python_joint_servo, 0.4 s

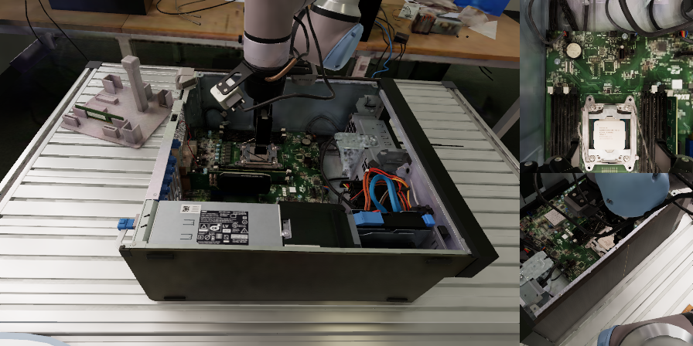R joints 58 -105 141 -128 -88 58, 339 -49 77, 1 0 -100, 100 1 1, 79. Camera 821 -85 496, -67 6 -74, 1 100 7
arm.servo_j([1.004, -1.827, 2.464, -2.235, -1.536, 1.006])
arm.gripper.move(0.079)

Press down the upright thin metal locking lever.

arm.servo_j([1.050, -1.797, 2.505, -2.318, -1.532, 1.052])
arm.gripper.move(0.080)
